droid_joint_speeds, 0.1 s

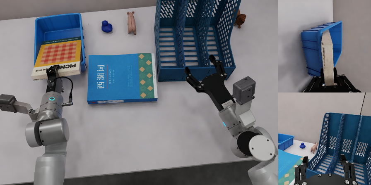R joints -2 20 -15 -104 14 3 2, 534 -176 192, 94 32 9, 31 -94 10, 72. L joints -13 9 1 -89 -96 -9 35, 632 252 97, 92 4 -40, 40 2 92, 17. Camera 207 40 750, 43 -6 -90, -13 -99 0

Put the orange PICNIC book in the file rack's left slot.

[-0.12, -0.01, -0.48, -0.14, -0.94, -0.05, -0.47, 0.01, -0.02, 0.08, -0.02, -0.56, 0.02, -0.02, 0.57, 1.00]
